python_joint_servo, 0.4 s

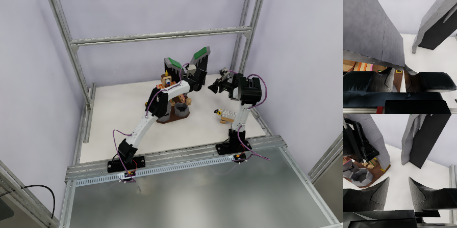R joints -16 90 37 45 -52 -7, 411 -291 161, 81 58 -8, 59 -81 0, 55. L joints -56 144 137 -27 -60 -29, 461 -121 164, 94 14 -29, 14 -99 -4, 24. Camera -687 178 999, 72 -13 -69, -18 -98 0
right.servo_j([-0.287, 1.570, 0.640, 0.793, -0.905, -0.121])
right.gripper.move(0.055)
left.servo_j([-0.983, 2.515, 2.386, -0.470, -1.039, -0.499])
left.gripper.move(0.024)

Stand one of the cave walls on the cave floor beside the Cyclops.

right.gripper.move(0.056)
left.servo_j([-0.978, 2.522, 2.401, -0.511, -1.049, -0.500])
left.gripper.move(0.000)
